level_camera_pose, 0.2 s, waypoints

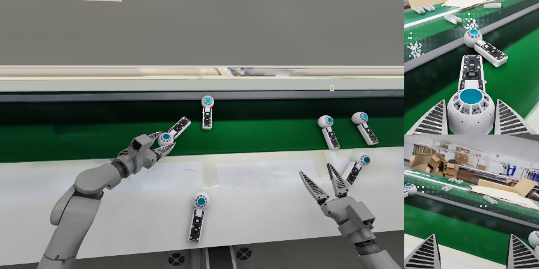R 477 630 160, -18 24 95, 95 -22 23, 97. L -107 683 294, 45 59 67, 80 6 -60, 66. Camera 758, 6 90 43, 100 -7 0
R619657290482524595595478523097 L473671324545559567580506440066

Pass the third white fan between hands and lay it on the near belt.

R627659290493527596598482512100 L471673327542559569584502446026
